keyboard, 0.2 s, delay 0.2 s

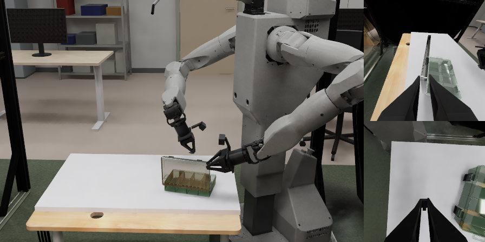R 49 794 1786, 43 90 1, 2 1 -100, 13. L 106 726 1486, -91 39 17, 14 -10 99, 20. Camera 881, 0 34 94, 100 0 0

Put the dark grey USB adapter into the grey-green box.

R> a21 f6 s44 e5 l1 x13 L> x1
